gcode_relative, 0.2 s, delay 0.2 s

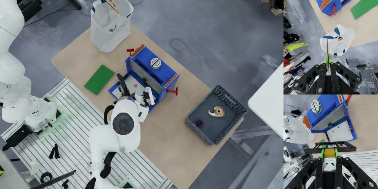R 406 -34 300, 41 36 -84, -30 -81 -50, 35. L 669 414 447, 41 -9 -91, -81 43 -41, 6. Camera 255 -259 1183, 21 20 -96, 68 -73 0

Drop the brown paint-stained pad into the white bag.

T1 G91 G1 X0.0 Y0.0 Z0.0 A0.0 B0.0 C0.0 S0.0
T2 G91 G1 X0.4 Y0.4 Z-5.0 A0.0 B0.0 C0.0 S0.0
